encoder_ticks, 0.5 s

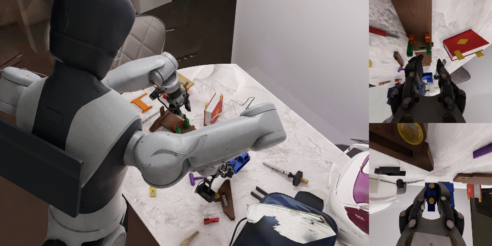R joints 22 -48 -69 -123 -100 -36 53, 367 -288 66, 59 -18 -79, 25 97 -3, 19. L joints 32 -86 -40 -68 -115 57 68, 501 -26 118, 18 -28 -94, 95 -18 24, 29. Camera -613 -669 1398, 60 35 -72, 50 -87 0
2301,1497,1260,646,906,1635,2653,19,2416,1065,1598,1277,745,2700,2827,29

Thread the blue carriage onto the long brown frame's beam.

2311,1480,1245,646,917,1651,2657,0,2329,1050,1710,1405,669,2679,2770,30
